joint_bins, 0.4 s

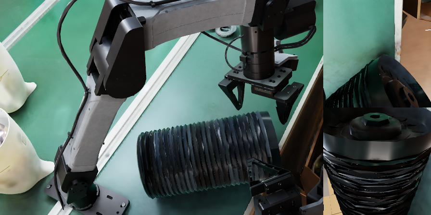R joints 84 112 46 46 34 104, 141 65 90, 64 72 -27, -21 -18 -96, 98. L joints -38 128 115 -85 16 -27, 290 115 91, -28 -14 -95, -14 -97 18, 98. Camera -114 -41 706, 43 45 -78, 48 -85 -22

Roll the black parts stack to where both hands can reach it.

127 149 159 109 158 135 255 119 119 99 143 138 120 254
